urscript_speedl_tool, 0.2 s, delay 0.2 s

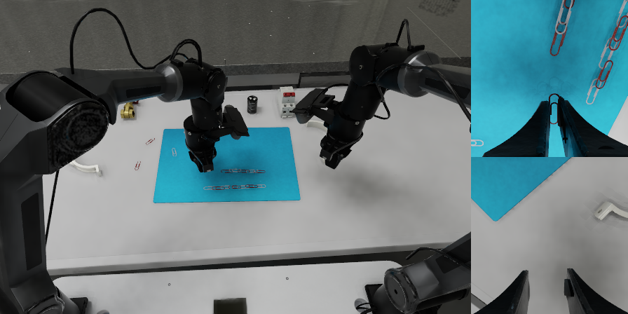R 200 497 417, 0 100 -3, 63 2 78, 26. L -72 554 446, 0 100 -2, 28 -2 -96, 8. Camera 596, 0 76 64, 100 0 0

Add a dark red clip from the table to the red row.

speedl(in_tool([0.000, 0.000, 0.000, 0.00, 0.00, 0.00]), a=5) # right
rq_move(187) # right
speedl(in_tool([0.020, -0.002, 0.016, 0.00, -0.01, 0.46]), a=5) # left
rq_move(255) # left
